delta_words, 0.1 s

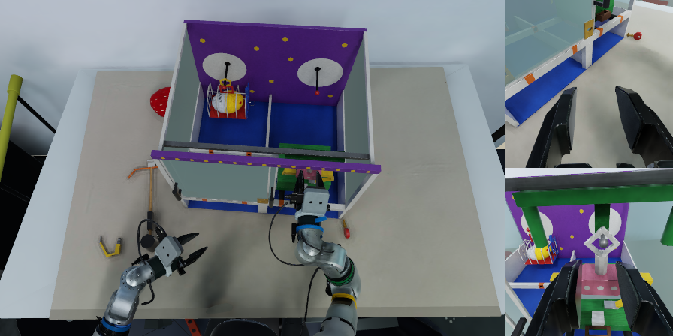R 119 778 308, 7 10 99, 100 1 -7, 34. L -145 895 179, 76 35 55, 59 0 -81, 36. Camera 1044, -1 92 39, 100 1 0

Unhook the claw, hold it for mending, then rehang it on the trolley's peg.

R right 4 down 3 away 19 cw 1 tipleft 1 close 4 L right 0 tipaway 0 close 1
